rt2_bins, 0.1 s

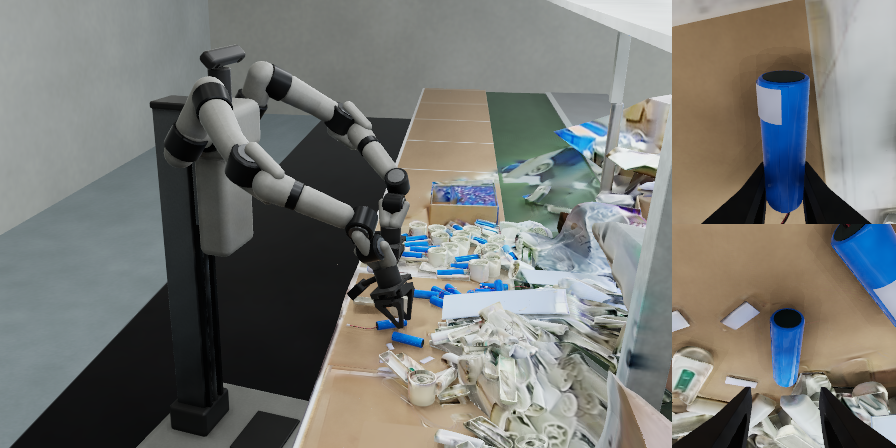R 565 -236 62, 36 -3 -93, 13 99 2, 41. L 436 98 26, 0 0 -100, -1 100 0, 21. Camera 926 -1647 823, -33 88 -34, 94 35 0

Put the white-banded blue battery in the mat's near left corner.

0 129 127 128 127 128 127 135 128 128 126 128 128 128 229
